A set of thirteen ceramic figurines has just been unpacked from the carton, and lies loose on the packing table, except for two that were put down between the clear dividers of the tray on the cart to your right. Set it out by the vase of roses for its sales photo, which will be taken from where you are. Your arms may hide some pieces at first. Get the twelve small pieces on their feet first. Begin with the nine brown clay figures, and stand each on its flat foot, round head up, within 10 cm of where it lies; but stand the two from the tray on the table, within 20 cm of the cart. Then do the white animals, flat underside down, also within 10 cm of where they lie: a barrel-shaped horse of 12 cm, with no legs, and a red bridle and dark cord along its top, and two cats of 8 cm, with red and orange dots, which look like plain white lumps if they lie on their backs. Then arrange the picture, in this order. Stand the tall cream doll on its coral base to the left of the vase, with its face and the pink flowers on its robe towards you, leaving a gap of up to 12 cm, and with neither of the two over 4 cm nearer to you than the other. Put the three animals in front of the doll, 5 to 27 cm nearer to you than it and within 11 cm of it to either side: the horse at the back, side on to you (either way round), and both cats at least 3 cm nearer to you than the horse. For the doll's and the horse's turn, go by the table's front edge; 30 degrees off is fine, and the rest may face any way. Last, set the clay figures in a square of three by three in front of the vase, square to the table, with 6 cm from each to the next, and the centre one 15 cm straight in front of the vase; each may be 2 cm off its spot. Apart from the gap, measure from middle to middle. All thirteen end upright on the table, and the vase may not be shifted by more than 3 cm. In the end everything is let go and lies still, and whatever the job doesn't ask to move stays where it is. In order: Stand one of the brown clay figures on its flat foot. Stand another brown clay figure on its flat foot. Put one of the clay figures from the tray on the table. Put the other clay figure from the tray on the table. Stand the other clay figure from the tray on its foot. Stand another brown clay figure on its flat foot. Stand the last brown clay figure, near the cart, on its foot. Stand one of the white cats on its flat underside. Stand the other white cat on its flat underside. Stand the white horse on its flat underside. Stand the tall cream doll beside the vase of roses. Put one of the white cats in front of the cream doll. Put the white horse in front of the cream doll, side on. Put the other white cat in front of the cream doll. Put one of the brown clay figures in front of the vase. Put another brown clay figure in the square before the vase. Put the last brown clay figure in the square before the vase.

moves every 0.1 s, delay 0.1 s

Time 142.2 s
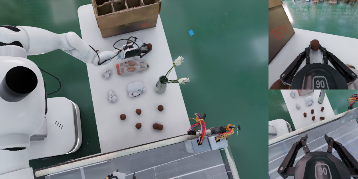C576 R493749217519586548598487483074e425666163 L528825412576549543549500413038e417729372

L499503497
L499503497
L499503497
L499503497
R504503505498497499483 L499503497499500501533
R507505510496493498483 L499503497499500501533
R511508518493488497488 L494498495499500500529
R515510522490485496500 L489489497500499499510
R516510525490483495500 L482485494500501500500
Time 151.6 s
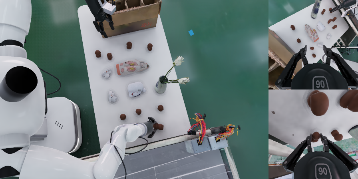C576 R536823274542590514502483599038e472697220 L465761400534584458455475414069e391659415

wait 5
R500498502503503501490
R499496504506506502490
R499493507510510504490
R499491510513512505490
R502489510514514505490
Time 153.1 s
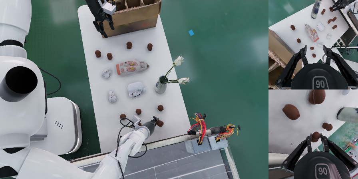C576 R537815282537586534541451577038e468696210 L465761400534584458455475414069e391659415

R505490506514514506490
R506490506514514506490
R506490506513514506490
R506491507513513506490
R508491508514514506490e491512493
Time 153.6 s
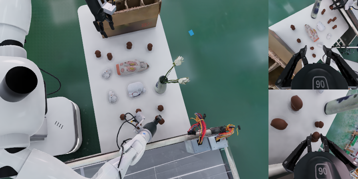C576 R539809286538580546562441552038e465699205 L465761400534584458455475414069e391659415

R508492507514514506490
R507494507513514506490
R508495507513514506490
R509495509513514505490
R509496508514514505490
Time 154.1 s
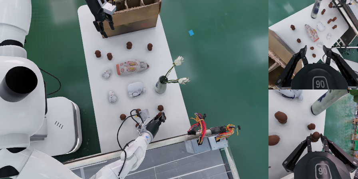C576 R543805291543572554578440519038e461705203 L465761400534584458455475414069e391659415

R509497508513514504490
R510498507513515505490
R509499508512513504490
R509500508513515504490
R509502507513515503490
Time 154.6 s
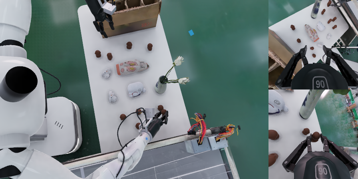C576 R549803294552563558583446483038e457711203 L465761400534584458455475414069e391659415

R508502509512514502490
R508504506512516503490
R509504504511515501490
R508503503510515501490
R504504500506510502490
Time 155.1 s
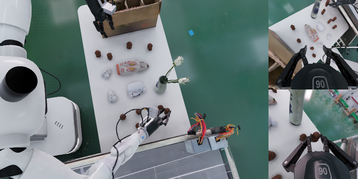C576 R553805297565553554576456452038e454717207 L465761400534584458455475414069e391659415

R505504498506511502490
R507506493508515502490
R501512492510517503490
R499515488509517504490
R501515483509518504490
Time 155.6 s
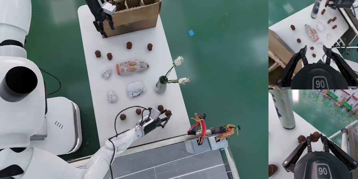C576 R555809293575549543562468429038e452722212 L465761400534584458455475414069e391659415

R501515481509518504490
R498515484508516504490
R498510491505510503490
R499509496504506502490
R501510497503505501490
